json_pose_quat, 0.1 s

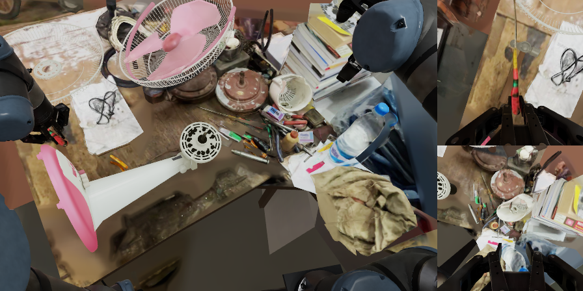R 463 -397 332, 24 -7 -97, 63 -75 21, 53. L 506 340 105, 4 5 -100, 71 -71 -1, 19. Camera 60 3 746, 49 -14 -86, -16 -98 7
{"right": {"position": [0.463, -0.397, 0.332], "rotation": [0.074, 0.929, 0.347, 0.102], "gripper": 0.053}, "left": {"position": [0.506, 0.340, 0.105], "rotation": [0.014, -0.923, -0.383, -0.027], "gripper": 0.019}}

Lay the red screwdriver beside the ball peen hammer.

{"right": {"gripper": 0.052}, "left": {"position": [0.464, 0.410, 0.071], "rotation": [0.007, -0.975, -0.218, -0.033], "gripper": 0.000}}
